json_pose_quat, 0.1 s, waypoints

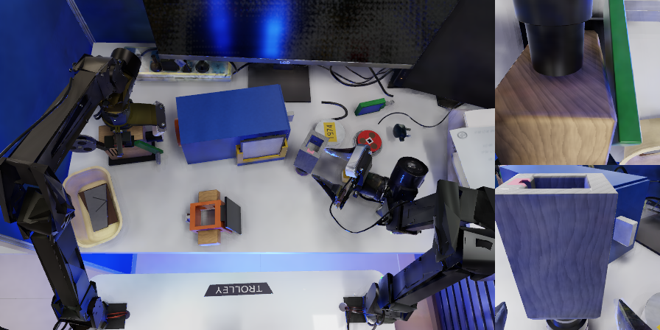R 315 -208 77, 51 85 -17, 86 -51 0, 73. L 390 267 87, -1 20 -98, -99 -13 -2, 50. Camera 7 -2 856, 37 -3 -93, -2 -100 3
{"right": {"position": [0.315, -0.208, 0.077], "rotation": [0.317, -0.664, -0.378, -0.562], "gripper": 0.073}, "left": {"position": [0.390, 0.267, 0.087], "rotation": [0.071, -0.747, 0.657, 0.068], "gripper": 0.050}}

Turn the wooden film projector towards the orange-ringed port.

{"right": {"rotation": [0.316, -0.663, -0.380, -0.563], "gripper": 0.074}, "left": {"position": [0.389, 0.269, 0.086], "rotation": [0.073, -0.746, 0.658, 0.070], "gripper": 0.066}}
